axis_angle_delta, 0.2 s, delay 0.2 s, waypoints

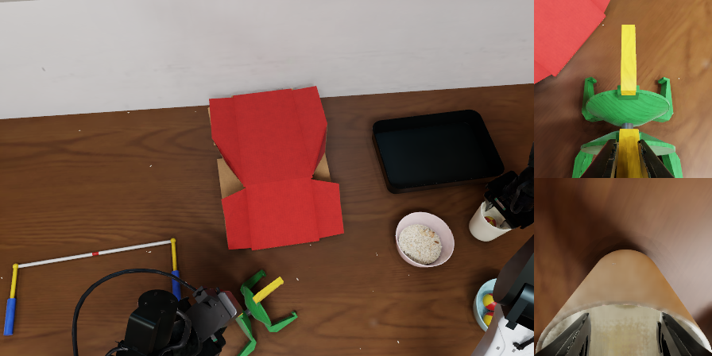R 381 -489 71, 1 0 -100, -91 -41 0, 39. L 213 66 128, 41 -66 -63, -85 -53 1, 12. Camera 69 3 896, 47 -3 -88, -8 -100 -1

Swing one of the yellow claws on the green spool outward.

right position: -0.2 0.2 4.0; rotation: 0.20 0.42 -0.89 0.8; gripper: 3.9
left position: -0.2 -0.6 -0.8; rotation: 0.86 0.50 -0.09 14.5; gripper: 0.0
